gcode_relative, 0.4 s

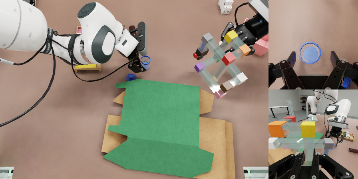R 431 -308 201, -41 80 -44, 89 47 1, 24. L 485 -57 41, -1 -52 -85, -100 4 -1, 74. Camera 20 -6 834, 40 -1 -92, -1 -100 1

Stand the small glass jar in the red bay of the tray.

T1 G91 G1 X0.0 Y0.0 Z0.0 A0.0 B0.0 C0.0 S0.0
T2 G91 G1 X-0.3 Y0.0 Z0.0 A-0.1 B-0.3 C0.1 S33.7
